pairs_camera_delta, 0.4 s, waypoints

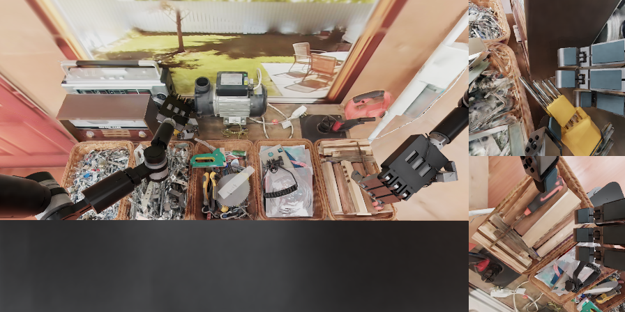R 475 83 706, 7 8 99, 99 -13 -6, 60, tips -113 -58 135, -121 -126 136, -96 -146 136, -73 -166 129. L -241 -107 949, -43 60 67, -48 -79 39, 17, tips -110 68 130, -110 112 118, -67 107 120, -45 126 114. Base. Head 0 63. Camera 864, 1 -45 -89

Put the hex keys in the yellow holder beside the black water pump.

R: grip=-1 thumb thumb_x=+0 thumb_y=-1 thumb_z=-1 index index_x=+0 index_y=+0 index_z=+0 middle middle_x=-1 middle_y=-1 middle_z=+0 ring ring_x=+0 ring_y=+0 ring_z=+0 | L: position x=+0 y=+0 z=+4 rotation rx=+0.0 ry=+0.1 rz=+0.0 grip=-1 thumb thumb_x=+0 thumb_y=+0 thumb_z=+0 index index_x=+0 index_y=+0 index_z=+0 middle middle_x=+0 middle_y=+0 middle_z=+0
